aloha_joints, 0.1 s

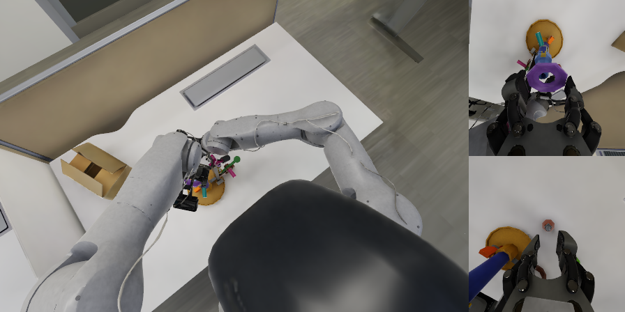R joints -4 -64 -13 -78 -3 16 40, 534 -45 96, 39 31 -86, 63 -78 1, 34. L joints -49 -90 49 -89 124 -3 53, 403 25 257, 1 0 -100, 74 68 1, 69. Camera 189 17 1007, 24 -18 -95, -61 -79 0
[-0.861, -1.575, 0.855, -1.552, 2.171, -0.060, 0.929, 0.58, -0.075, -1.112, -0.231, -1.361, -0.058, 0.283, 0.692, 0.28]

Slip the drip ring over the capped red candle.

[-0.838, -1.586, 0.839, -1.537, 2.173, -0.075, 0.930, 0.38, -0.075, -1.112, -0.231, -1.361, -0.058, 0.283, 0.692, 0.27]
